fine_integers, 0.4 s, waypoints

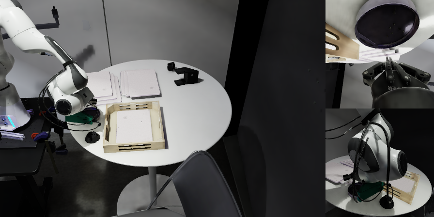R 435 -8 59, 6 83 -55, -99 11 7, 7. Camera 828 -1202 1006, 0 76 -65, 100 0 0
43523,-826,5945,-14957,17464,8872,707

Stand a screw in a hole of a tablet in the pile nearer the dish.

43787,-3271,6429,-18374,19726,5883,693
